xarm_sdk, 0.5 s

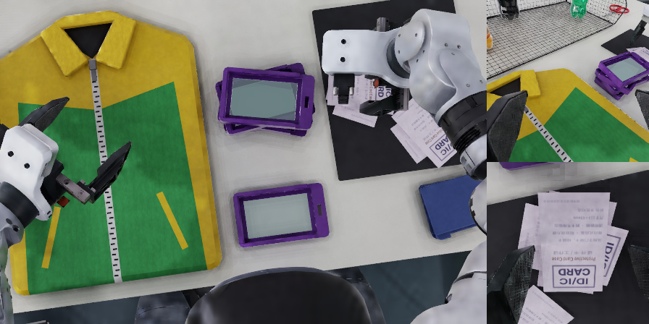R 320 -165 25, 7 26 -96, 98 -20 1, 72. L 282 152 140, 66 -68 -33, -69 -72 10, 82. Camera 93 17 987, 15 -2 -99, -14 -99 0
right.set_servo_cartesian([319.9, -165.5, 24.8, 179.2, -15.7, 78.8])
right.set_gripper_position(740)
left.set_servo_cartesian([282.1, 152.4, 139.8, 163.1, -69.7, -27.9])
left.set_gripper_position(850)

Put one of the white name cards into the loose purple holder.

right.set_servo_cartesian([316.8, -165.5, 13.2, 179.5, -15.5, 78.8])
right.set_gripper_position(737)
left.set_servo_cartesian([282.2, 152.5, 139.8, 163.2, -69.7, -27.9])
